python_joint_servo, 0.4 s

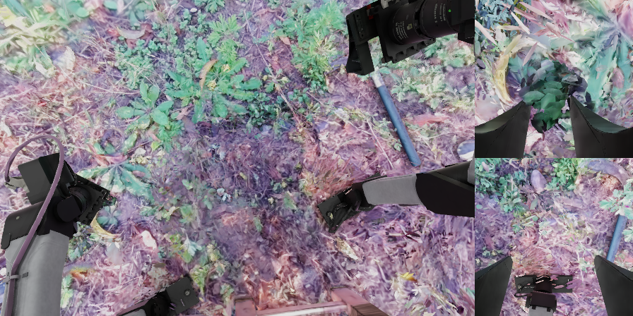R joints -12 89 117 -91 -5 -10, 278 -361 483, 45 0 -89, -2 -100 -1, 87. L joints -6 90 65 -48 -18 -37, 314 309 286, 32 28 -91, 57 -82 -5, 40. Camera 145 -12 940, 16 -7 -99, -46 -89 -1
right.servo_j([-0.212, 1.561, 2.042, -1.596, -0.093, -0.170])
right.gripper.move(0.087)
left.servo_j([-0.110, 1.569, 1.138, -0.836, -0.314, -0.648])
left.gripper.move(0.040)

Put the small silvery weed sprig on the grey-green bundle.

left.servo_j([0.069, 1.529, 0.969, -0.633, -0.253, -0.540])
left.gripper.move(0.000)
